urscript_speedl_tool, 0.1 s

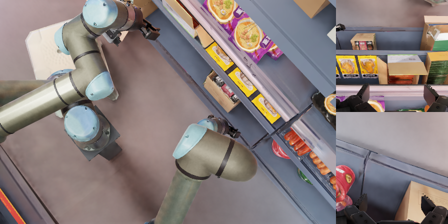R 260 1803 313, 39 90 20, -79 22 57, 87. L -63 1230 549, 36 88 32, -65 -2 76, 88. Camera 1655, 0 98 20, 100 0 0

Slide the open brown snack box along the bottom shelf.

speedl(in_tool([-0.163, 0.067, 0.135, -0.03, -0.77, 0.51]), a=5) # right
rq_move(0) # right
speedl(in_tool([0.000, 0.000, 0.000, 0.00, 0.00, 0.00]), a=5) # left
rq_move(0) # left
